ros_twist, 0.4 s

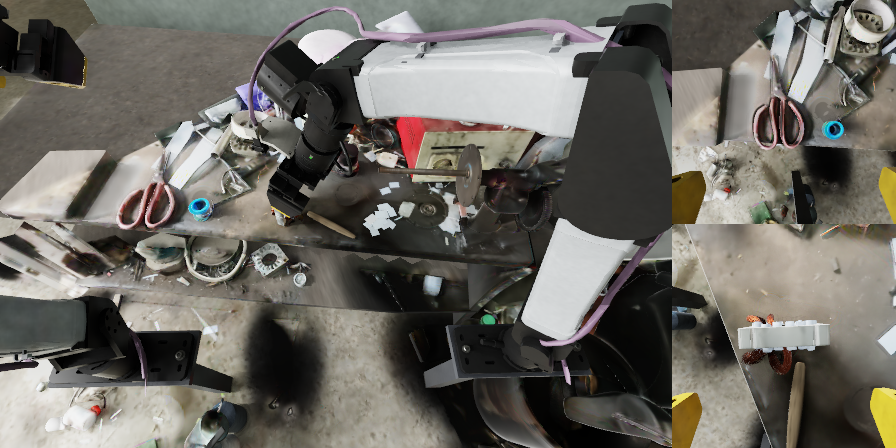R 261 42 114, 15 32 -93, 90 -43 0, 91. L 272 346 307, 45 -3 -89, -3 -100 2, 94. Camera -86 -7 547, 52 -2 -85, -2 -100 1

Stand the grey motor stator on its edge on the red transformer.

right_twist: {linear: {x: 0.024, y: 0.041, z: -0.104}, angular: {x: -0.01, y: 0.00, z: 0.01}}
right_gripper: {position: 0.091}
left_twist: {linear: {x: 0.000, y: 0.000, z: 0.000}, angular: {x: 0.00, y: 0.00, z: 0.00}}
left_gripper: {position: 0.094}
